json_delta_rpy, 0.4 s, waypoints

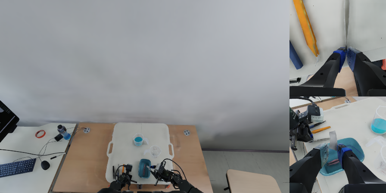R 243 -53 173, 44 83 -34, 88 -47 1, 11. L 220 108 13, 33 -10 -94, -27 -96 1, 2. Camera -88 14 1238, 70 -1 -72, 1 -100 3

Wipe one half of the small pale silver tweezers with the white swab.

{"right": {"grip": 0.00}, "left": {"rotation": {"roll": 0.4, "pitch": -0.3, "yaw": -0.1}, "grip": 0.28}}
